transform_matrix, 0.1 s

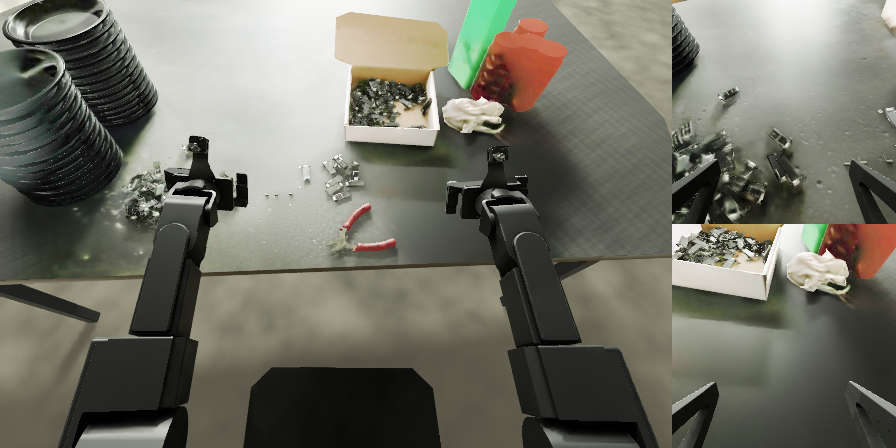R 607 -272 115, 85 -7 -52, 0 -99 15, 99. L 617 275 127, 86 8 -50, 1 -99 -14, 99. Base. Camera 217 25 622, 50 0 -87, 0 -100 0
right matrix: 0.524 0.002 0.852 0.607 0.125 -0.989 -0.075 -0.272 0.843 0.145 -0.519 0.115; gripper: 0.099
left matrix: 0.506 0.015 0.862 0.617 -0.114 -0.990 0.084 0.275 0.855 -0.141 -0.499 0.127; gripper: 0.099
base: 0.000 0.000 0.000

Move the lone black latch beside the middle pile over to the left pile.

base: 0.009 -0.003 0.000
